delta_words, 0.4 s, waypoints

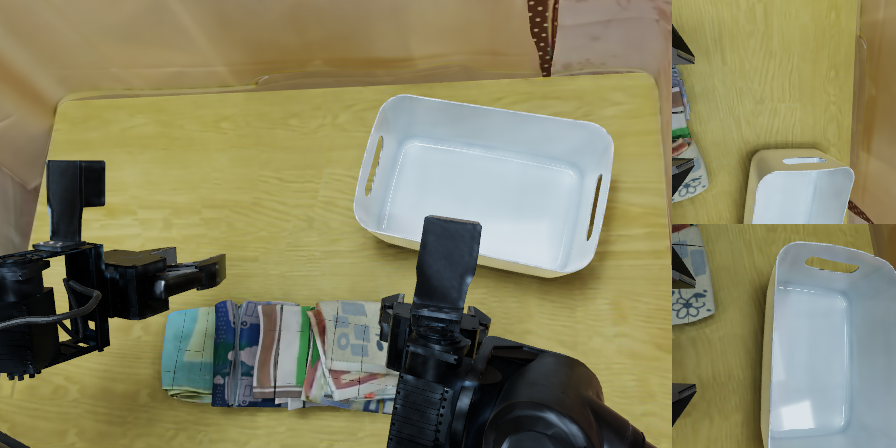R -28 670 91, 0 91 41, 97 9 -20, 70. L -291 622 149, 34 86 38, 93 -28 -22, 70. Camera 860, -19 94 28, 98 20 0

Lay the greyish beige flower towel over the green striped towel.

R right 1 up 9 away 5 tipaway 1 cw 1 tipright 1 close 1 L left 8 up 10 away 7 tipaway 1 cw 1 open 1
